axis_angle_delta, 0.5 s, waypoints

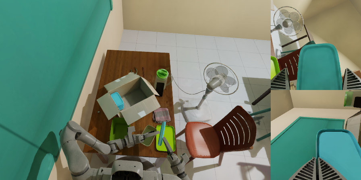R 312 -226 252, 83 47 30, 31 6 -95, 1. L 371 -168 219, 40 -92 -6, -35 -21 92, 115. Camera -80 -32 1420, 57 3 -82, 7 -100 1

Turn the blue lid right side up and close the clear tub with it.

right position: -0.1 0.1 0.5; rotation: 0.98 -0.21 0.01 3.0; gripper: 0.0
left position: -0.1 -0.2 0.8; rotation: -0.97 0.24 -0.03 6.6; gripper: 12.0
